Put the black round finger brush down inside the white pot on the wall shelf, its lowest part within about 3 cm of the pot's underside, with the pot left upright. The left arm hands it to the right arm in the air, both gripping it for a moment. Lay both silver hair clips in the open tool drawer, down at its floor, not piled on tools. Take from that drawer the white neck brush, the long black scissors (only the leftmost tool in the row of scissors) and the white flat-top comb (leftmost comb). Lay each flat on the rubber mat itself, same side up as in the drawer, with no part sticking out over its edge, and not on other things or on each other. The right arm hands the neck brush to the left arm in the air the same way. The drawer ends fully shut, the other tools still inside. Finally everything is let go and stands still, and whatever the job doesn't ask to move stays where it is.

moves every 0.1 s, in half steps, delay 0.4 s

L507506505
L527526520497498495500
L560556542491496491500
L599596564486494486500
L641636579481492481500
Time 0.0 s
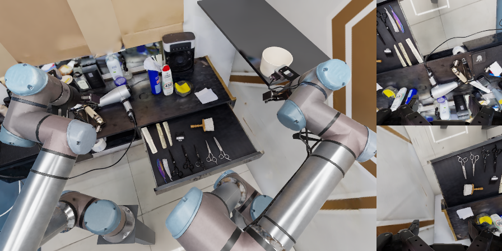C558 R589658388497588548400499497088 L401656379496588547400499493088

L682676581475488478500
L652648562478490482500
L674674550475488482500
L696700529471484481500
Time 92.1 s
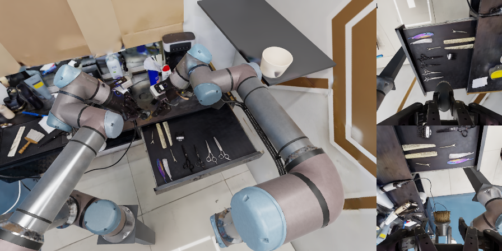C558 R463670382440579487521500402058 L455673380560579513479500598021

R479532495
R483528495
R488522496500502500460
R492516497500502500460
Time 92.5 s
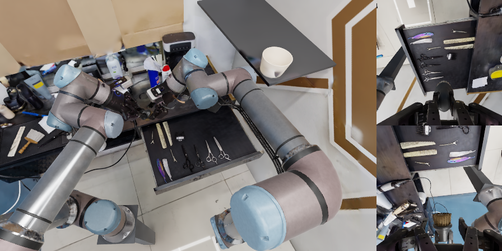C558 R460674381440579487521500402058 L455673380560579513479500598021

R496510499500500500460
R498508500
R498506498500500500460
R498504498498500500461
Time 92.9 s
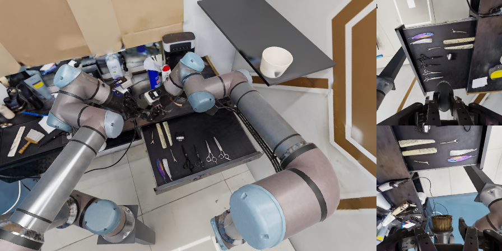C558 R458677381440579487521500402057 L455673380560579513479500598021

R498504498498500500461
R499504496498500500461
R498504498
R500504498
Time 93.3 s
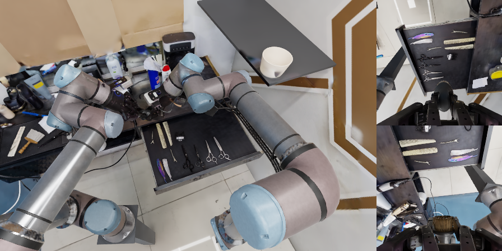C558 R457678381439579488521501402039 L455673380560579513479500598021

R500504498 L500498500500500500524
R500504498 L502498500500500500524
R500504498 L502498500500500500524
R500504498 L502498500500500500524
R504496499 L494488499500500500520
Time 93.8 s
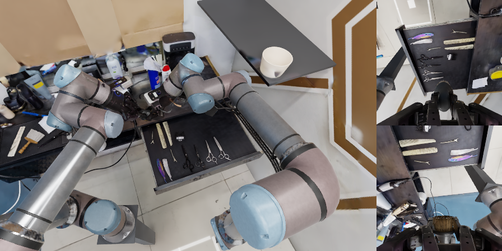C558 R457678381439579488521501402039 L455673380560579513479500598021

R508486501 L486480496
R512478502 L479472495
R514470504 L475466494
R515464504 L471462493
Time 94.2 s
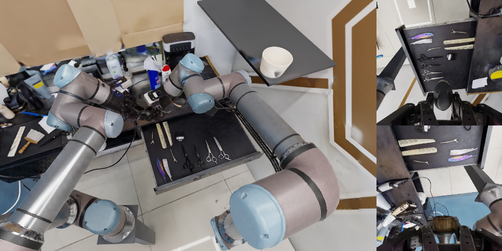C558 R457678381439579487521500402039 L455673380560579513479500598043

R515464504 L471462493
R515464504 L469460491
R514468504 L475468492
R510476504 L483476493
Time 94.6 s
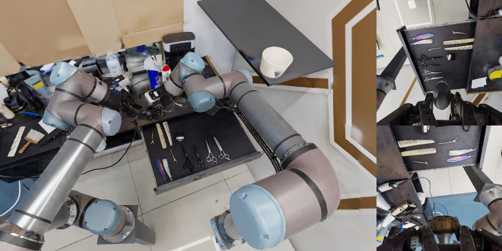C558 R459676381440579486521499402039 L452670379560579513479501598045

R506484503 L488486496
R504488503 L494492497
R502492502 L496496497
R502494502
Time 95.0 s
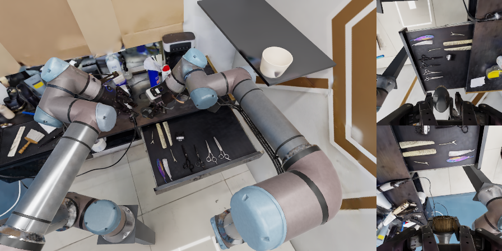C558 R460673381440579486521499402039 L449666379560579513479501598045

R500496502
hold
hold
hold
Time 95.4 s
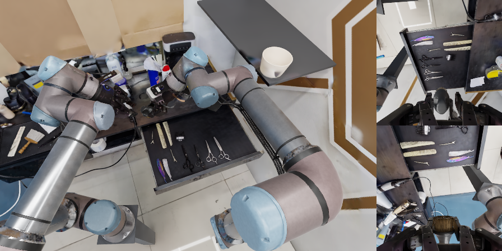C558 R461672381440579487521500402039 L448664379560579513479501598045

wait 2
R508496513500504500490
R537476548501514496490
R581448602499528492490
R641412658498546486490
R626424637498540488490
R680398666496554485490
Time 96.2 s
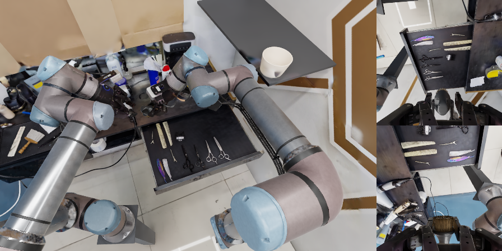C558 R461671382439579487520500402039 L448664378560579513479500598045

R642422624498542489490
R704394647496556485490
R663418609496544487490
R731386626495560483490
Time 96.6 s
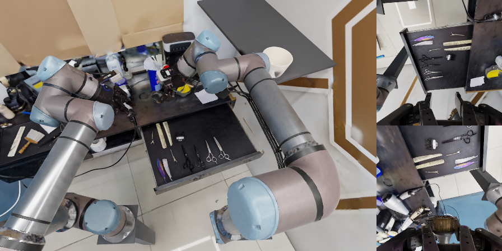C558 R475661399442581497504499400039 L448664378560579513479500598045

R682412591494548487490
R750382596492564485490
R696410567494550487490
R760384561492564485490
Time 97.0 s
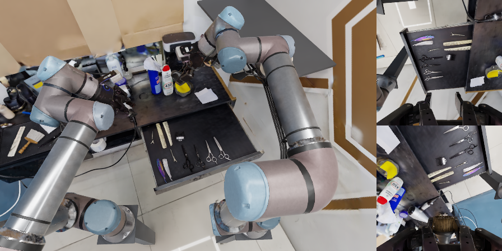C558 R494651413446584507485499401039 L448664378560579513479500598045

R700412540494550489490
R753390526492564487490
R694418512494548489490
R734400494492560487490
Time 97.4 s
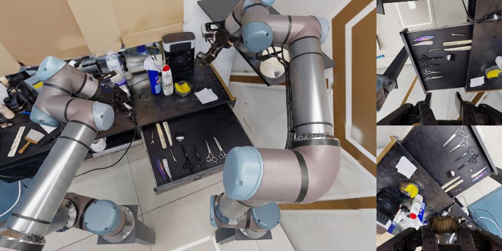C558 R520639425454587516463498407039 L448664378560579513479500598045

R751394473490566486490
R703414471492554489490
R701414457492554489490
R676426451493548491490
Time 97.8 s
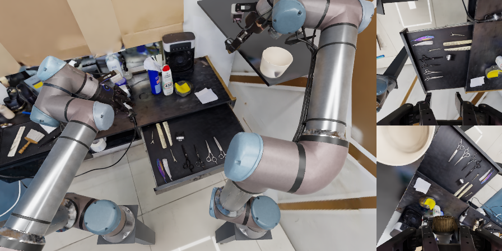C558 R547626429464590524442498419039 L448664378560579513479500598045

R641440455493540493490
R599460465495528495490
R560476477496518497490
R532488487498510498490
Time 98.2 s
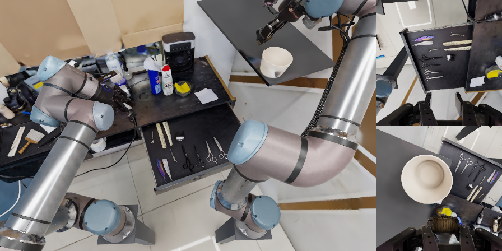C558 R576614425476593529423500437039 L448664378560579513479500598045

R515496494
R509500497
R504500499
hold
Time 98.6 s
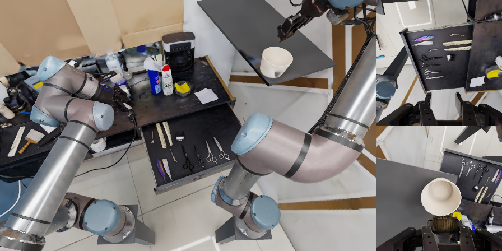C558 R587609421481594529416500446039 L448664378560579513479500598045

hold
hold
L504504501
L516518499495500503500
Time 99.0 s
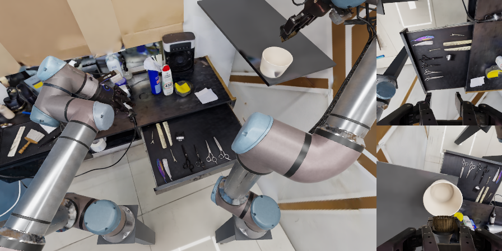C558 R588608421482594530415500447039 L448664378560579513479500598045

L533540495489500506500
L554568488482500511500
L576594480475500516500
L596620469470500524500
L612644455469498530500
L623664438468498537500
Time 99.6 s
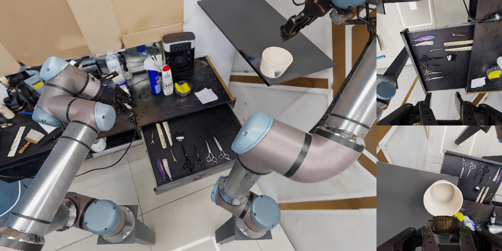C558 R589608421482594529415500447039 L450666378559580511479502598045

L630678421469496544500
L630688405474496549500
L627694390479494553500
L616696379487494555500
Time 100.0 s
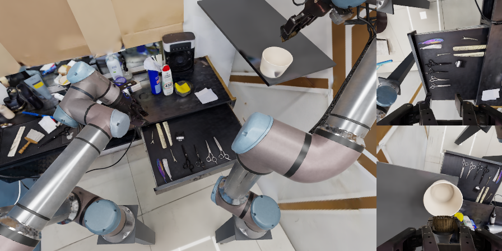C558 R589608421482594530415500447039 L463682374550586500478513597045

L604694369497494556500
L590686364505494556500
L574676362514494551500
L557664367523494546500
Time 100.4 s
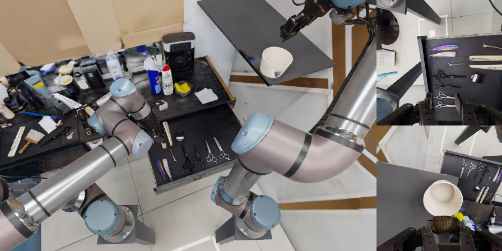C558 R588608421482594530415500447039 L479705363532594490473519594045

L544650373530496539500
L530634385533496532500
L522618396536498526500
L514602411536498518500
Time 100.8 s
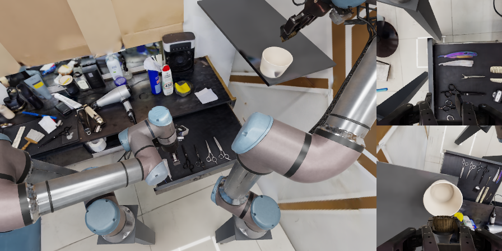C558 R588608421482594530415500447039 L490727346510599493467510594045

L510584425535500512500
L506568438531500507500
L503552454526500504500
L501536468520500503500
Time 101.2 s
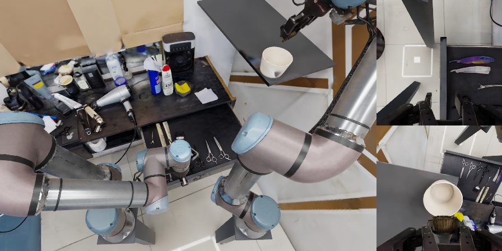C558 R588608421482594530415500447039 L493742334497600505466495594045

L501522480512500500500
L500512488506500501500
L501506494
L500504498
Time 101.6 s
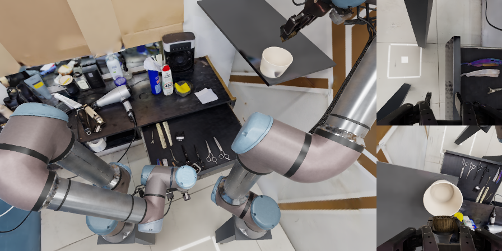C558 R588608421482594530415500447039 L494750326493598518466481592045

hold
hold
hold
hold
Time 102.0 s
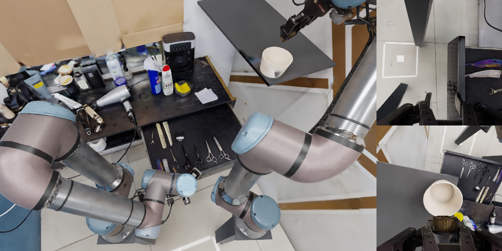C558 R588608421482594530415500447039 L494752324493597521466477591045

R500510498496496499490 L497512504502500500480
R500520498492492497490 L497522508502500500480
R500530498491490494490 L496534510500500500480
R500536498487488492490 L494540511
R500540498487486490490 L494544513500500500491
